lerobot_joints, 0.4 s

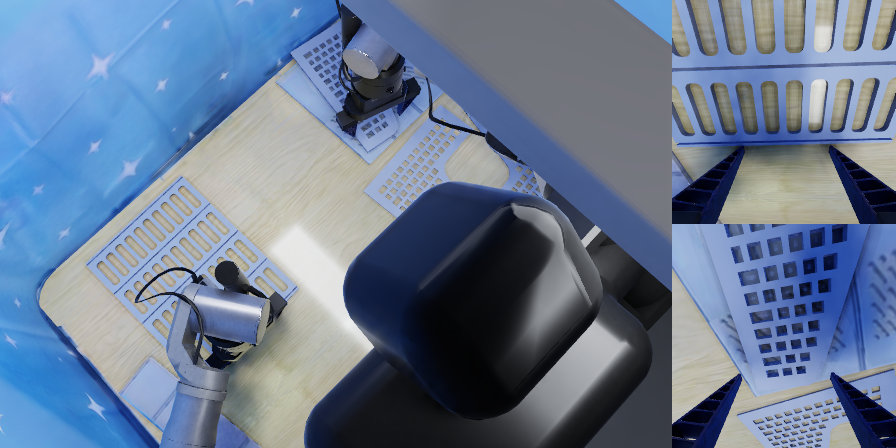R joints -46 -43 30 -63 -56 86 -59, 406 -328 36, 0 1 -100, -29 -96 -1, 103. L joints -31 34 -45 -106 40 95 32, 267 134 16, 0 -1 -100, 2 -100 1, 102. Camera 89 97 1156, 19 -19 -96, -70 -71 0
{"right_j1.pos": -45.7, "right_j2.pos": -43.5, "right_j3.pos": 29.8, "right_j4.pos": -63.2, "right_j5.pos": -55.7, "right_j6.pos": 85.6, "right_j7.pos": -58.6, "right_grip.pos": 99, "left_j1.pos": -30.5, "left_j2.pos": 34.5, "left_j3.pos": -44.7, "left_j4.pos": -106.2, "left_j5.pos": 39.9, "left_j6.pos": 94.9, "left_j7.pos": 32.3, "left_grip.pos": 99}

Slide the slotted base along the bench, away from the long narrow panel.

{"right_j1.pos": -45.7, "right_j2.pos": -43.5, "right_j3.pos": 29.8, "right_j4.pos": -63.2, "right_j5.pos": -55.7, "right_j6.pos": 85.6, "right_j7.pos": -58.6, "right_grip.pos": 100, "left_j1.pos": -21.9, "left_j2.pos": 24.6, "left_j3.pos": -32.4, "left_j4.pos": -106.4, "left_j5.pos": 28.6, "left_j6.pos": 103.1, "left_j7.pos": 43.4, "left_grip.pos": 100}
